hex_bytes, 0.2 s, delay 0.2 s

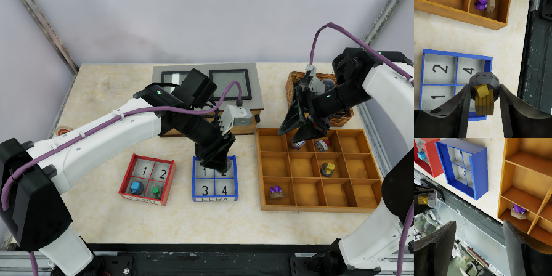R 206 536 322, -65 76 5, 76 65 -4, 55. L 32 550 246, 72 67 -19, 12 -38 -92, 34. Camera 709, -2 87 50, 100 2 0

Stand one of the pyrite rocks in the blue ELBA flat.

84C8C78336D980869B5E175C7C486886B663881BB8
